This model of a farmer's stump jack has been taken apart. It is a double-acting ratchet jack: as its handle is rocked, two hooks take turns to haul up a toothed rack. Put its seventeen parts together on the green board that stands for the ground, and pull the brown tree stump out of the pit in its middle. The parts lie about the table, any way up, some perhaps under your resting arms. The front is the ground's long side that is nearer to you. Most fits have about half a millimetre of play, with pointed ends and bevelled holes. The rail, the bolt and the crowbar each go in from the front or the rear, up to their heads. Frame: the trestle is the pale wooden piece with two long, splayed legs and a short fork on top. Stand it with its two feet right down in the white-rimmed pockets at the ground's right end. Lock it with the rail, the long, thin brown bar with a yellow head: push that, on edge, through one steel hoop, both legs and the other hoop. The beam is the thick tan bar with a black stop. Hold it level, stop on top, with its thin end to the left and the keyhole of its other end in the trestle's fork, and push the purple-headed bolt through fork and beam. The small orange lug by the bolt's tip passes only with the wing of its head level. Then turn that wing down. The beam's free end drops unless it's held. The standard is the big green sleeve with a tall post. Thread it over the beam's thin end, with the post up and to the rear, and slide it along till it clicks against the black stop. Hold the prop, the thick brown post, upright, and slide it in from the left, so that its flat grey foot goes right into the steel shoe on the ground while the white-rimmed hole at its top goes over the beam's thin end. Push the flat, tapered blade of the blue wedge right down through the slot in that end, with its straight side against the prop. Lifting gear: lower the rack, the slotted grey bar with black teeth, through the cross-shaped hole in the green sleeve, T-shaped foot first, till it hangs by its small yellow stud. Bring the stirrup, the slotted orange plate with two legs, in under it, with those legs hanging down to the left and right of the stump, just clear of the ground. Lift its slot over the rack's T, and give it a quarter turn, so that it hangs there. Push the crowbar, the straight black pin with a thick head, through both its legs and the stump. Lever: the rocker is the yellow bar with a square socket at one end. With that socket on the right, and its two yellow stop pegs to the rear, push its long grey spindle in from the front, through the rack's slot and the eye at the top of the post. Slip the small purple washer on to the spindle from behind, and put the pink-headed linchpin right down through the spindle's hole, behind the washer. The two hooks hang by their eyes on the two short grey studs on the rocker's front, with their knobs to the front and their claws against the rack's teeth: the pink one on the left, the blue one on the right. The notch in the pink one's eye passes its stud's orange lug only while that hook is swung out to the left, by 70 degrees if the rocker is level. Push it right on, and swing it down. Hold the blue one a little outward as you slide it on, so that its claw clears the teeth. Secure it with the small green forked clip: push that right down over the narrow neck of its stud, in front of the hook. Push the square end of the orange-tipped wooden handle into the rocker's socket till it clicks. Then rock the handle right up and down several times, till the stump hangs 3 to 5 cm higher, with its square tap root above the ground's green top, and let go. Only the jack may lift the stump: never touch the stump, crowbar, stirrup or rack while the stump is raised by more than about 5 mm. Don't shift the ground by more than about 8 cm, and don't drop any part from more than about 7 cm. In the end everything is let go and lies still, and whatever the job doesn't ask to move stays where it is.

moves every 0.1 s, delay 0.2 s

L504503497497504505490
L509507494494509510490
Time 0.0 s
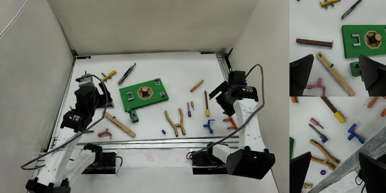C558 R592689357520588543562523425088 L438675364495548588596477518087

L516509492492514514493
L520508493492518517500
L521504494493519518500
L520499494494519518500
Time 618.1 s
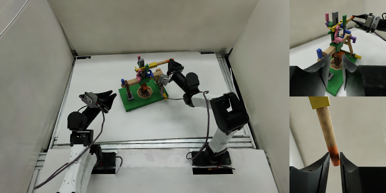C558 R527672415437484576530405504018 L458661360561478576578499437022

R488562497481499506490
R487561496481499501490
R494549498484500498490
R500539500486501496490
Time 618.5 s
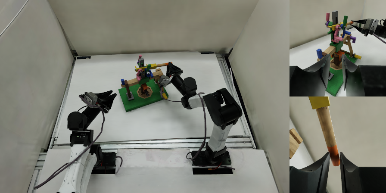C558 R526677416438480576541409509018 L458661360561478576578499437022

R502535500487501494490
R502531500488501494490
R502531500488501494490
R502532500488501494490
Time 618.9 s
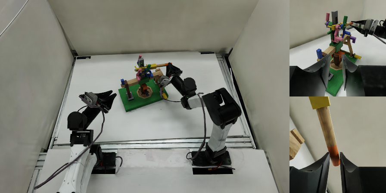C558 R526677416438480576541409509018 L458661360561478576578499437022

R501532500488501494490
R501532501488501495490
R501532501488501495490
R501532501488501495490
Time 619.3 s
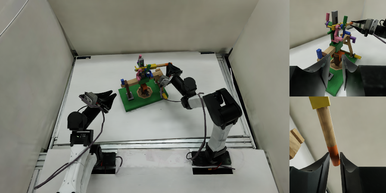C558 R526677415438481576540409509018 L458661360561478576578499437022

R501532501488501495490
R501532501488501495490
R501532501488501495490
R501532501488501495490
R501532501488501495490
R501532501488501495490
R501532501488501495490
R500500500500500500490
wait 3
R500502500
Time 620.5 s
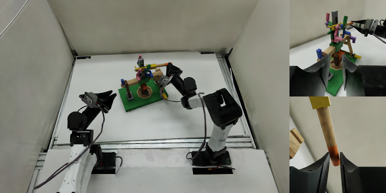C558 R526676415438481576539409509018 L458661360561478576578499437022

R500502500
R504507502498501492490
R508511505498503484490
R509508504499504477490
R509508504498504473490
R509510504497504470490
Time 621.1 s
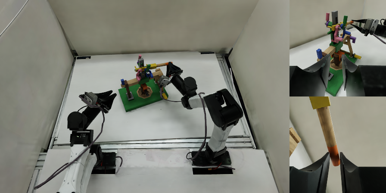C558 R526674415438481576533406504018 L458661360561478576578499437022

R509515504496504468490
R508515504495504467490
R508516505495505466490
R506512505495505466490
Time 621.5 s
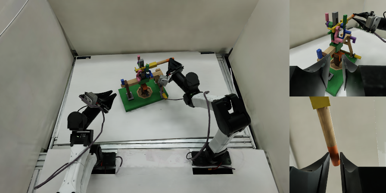C558 R527666414436488576512401494018 L458661360561478576578499437022

R505510504497505465490
R504509505496506466490
R504508505497507467490
R504509505496508471490
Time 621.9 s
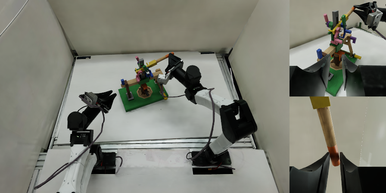C558 R525656413434496575487402484018 L458661360561478576578499437022

R504509505495509476490
R505506505495509484490
R503498504498507489490
R508504506498506497490
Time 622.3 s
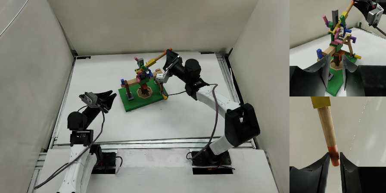C558 R522651412435506576470406482018 L458661360561478576578499437022

R513509507497505504490
R517518508495505511490
R520527509492504518490
R521536510490504524490
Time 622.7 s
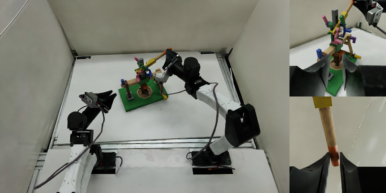C558 R522652412435507576470406483017 L458661360561478576578499437022

R521543512487503528490
R520549514484503530490
R518555515482502532490
R514557513481502532490
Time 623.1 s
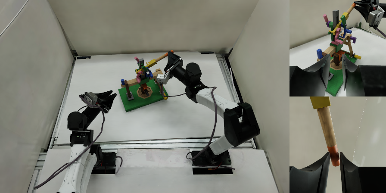C558 R525656412435496576489402485018 L458661360561478576578499437022

R509558510481501533490
R505562508479501532490
R503562506479501530490
R502554504481501524490
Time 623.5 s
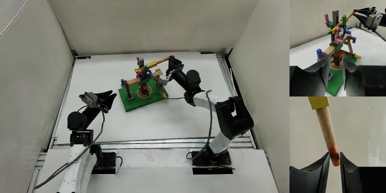C558 R527665414436485575515401493018 L458661360561478576578499437022

R499551503482501519490
R498548502483501515490
R497547501484502512490
R496545501485502510490
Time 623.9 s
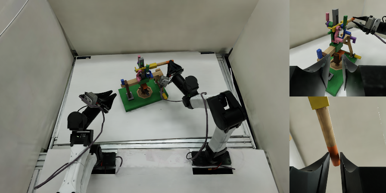C558 R527672414438480576532405501018 L458661360561478576578499437022

R496544500485502508490
R496544500485501506490
R495544499486501505490
R495544499486501504490
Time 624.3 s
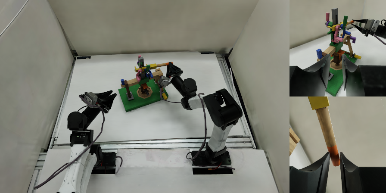C558 R526675414439478576539408504018 L458661360561478576578499437022

R494545499486501503490
R494544499486501502490
R495542499487501501490
R495541499487501500490
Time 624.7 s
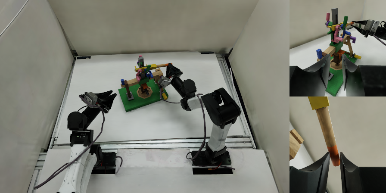C558 R526677414440477577543410506018 L458661360561478576578499437022

R495540499487501500490
R495540499487501499490
R495540499487501499490
R495540499487501499490
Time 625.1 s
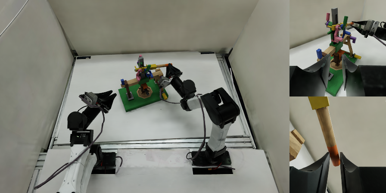C558 R526677414441476577544410506018 L458661360561478576578499437022

R495540499488501499490
R495540499488500499490
R495540499488500499490
R495539499487500499490
R495539499487500499490
R495539499487500499490
R495539499487500499490
R500500500500500500490
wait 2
R499502500
R499502500
R501503501499501500521
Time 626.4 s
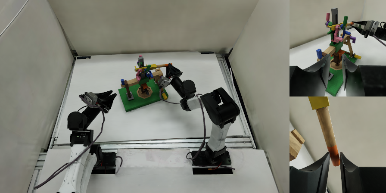C558 R526677414441476577543410506018 L458661360561478576578499437022

R503504502498501500521
R504503502499502500519
R524520515492511499500
R546540523485521498500
R550551530481524497500
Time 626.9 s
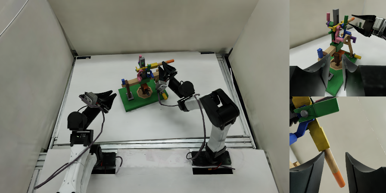C558 R514664404427462557546411500038 L458661360561478576578499437022

R551555533479525496500
R551559537478526496500
R550563539476526495500
R550565540476526495500
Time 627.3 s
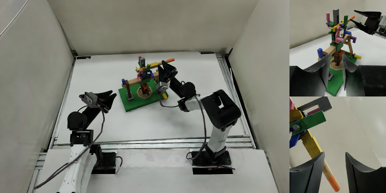C558 R514660401427458554548412497038 L458661360561478576578499437022

R550565541475526495500
R547561539476525496500
R542553537479524497500
R533545522482521498500
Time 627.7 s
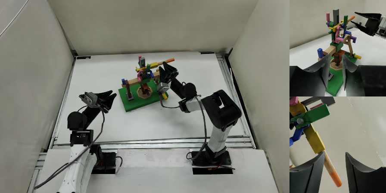C558 R518665403429463559546411499038 L458661360561478576578499437022

R525540504484517498500
R521534493487514498500
R519521488490512499500
R515505490495511500500
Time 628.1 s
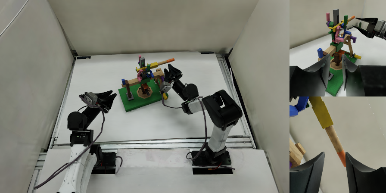C558 R524676405434473570543410506038 L458661360561478576578499437022

R513497491497510501500
R513500494497509501500
R513504496496509500500
R512504497496509500500
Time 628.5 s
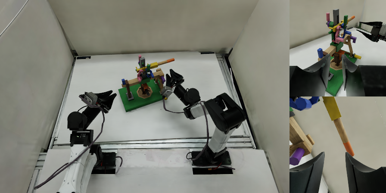C558 R526677400434474571543410507038 L458661360561478576578499437022

R512501497497509500500
R512501496497509501500
R512502496497509501500
R511502499497509501500
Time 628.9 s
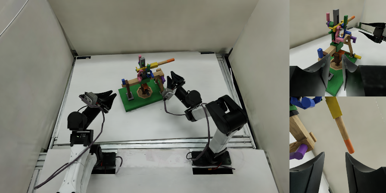C558 R527677397434475571543410508038 L458661360561478576578499437022

R510501502497509501500
R510499505498510501500
R510499505498510501500
R510500505498510501500
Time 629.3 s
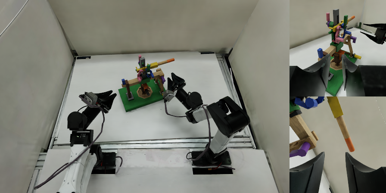C558 R527678395434475571542410508038 L458661360561478576578499437022

R510500505498509501500
R509501505498509500500
R509503506497508500500
R508505506497506500500
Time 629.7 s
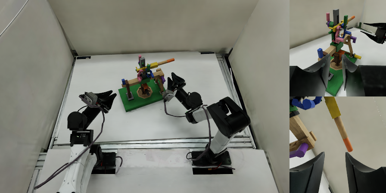C558 R528676395436474572543410507038 L458661360561478576578499437022

R506505505497505500500
R504504503498503500500
R502502502
hold
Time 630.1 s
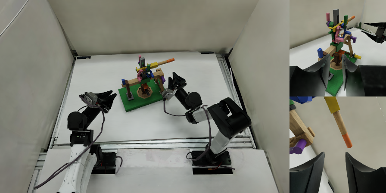C558 R530678397440477577543410507038 L458661360561478576578499437022

R499498500
R499498500
R499498499
R499498499
R499498499
R499498499
R499498500
R499498500
R499498499
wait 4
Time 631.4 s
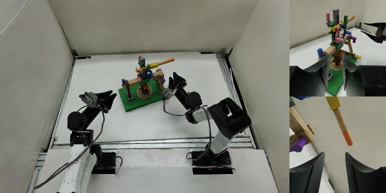C558 R530678397441477577544410507038 L458661360561478576578499437022

hold
hold
hold
hold
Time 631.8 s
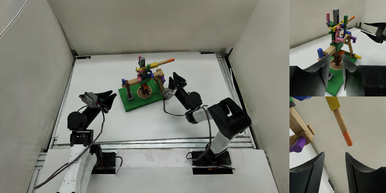C558 R530678397440477577543410507038 L458661360561478576578499437022

hold
hold
hold
hold
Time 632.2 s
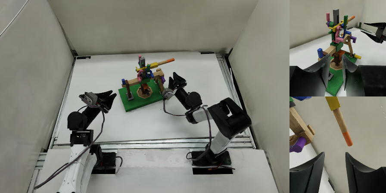C558 R530678397440477577543410507038 L458661360561478576578499437022

hold
hold
hold
hold
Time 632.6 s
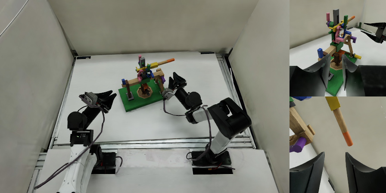C558 R530678397440477577543410507038 L458661360561478576578499437022

done
